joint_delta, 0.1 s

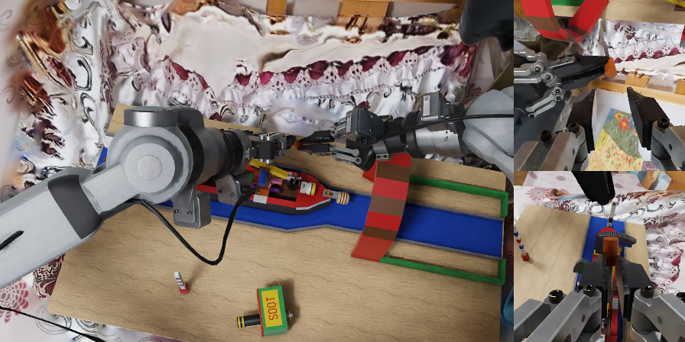R joints 52 42 -94 91 79 0 -43, 531 -4 428, 14 84 -52, 99 -9 14, 11. L joints -41 -37 57 -112 22 -31 49, 521 31 471, 49 -53 -69, 30 85 -43, 27. Camera 106 59 1290, 40 1 -92, 3 -100 0

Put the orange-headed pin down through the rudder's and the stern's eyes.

R484501508485521507491489 L498500502500500500499499
